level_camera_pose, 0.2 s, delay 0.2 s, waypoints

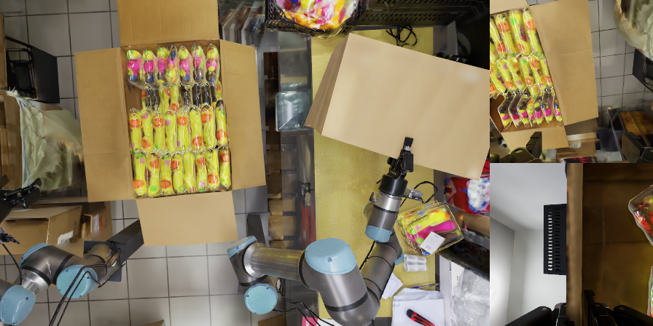R 486 1003 21, 21 -14 97, 2 99 14, 14. L -629 922 -88, 3 87 49, -100 -1 9, 88. Camera 1491, -1 100 -4, 100 1 0
R622751255521486597502599514014 L343731228503587549400499509088

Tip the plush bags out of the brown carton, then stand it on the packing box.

R622747254517447583510585552000
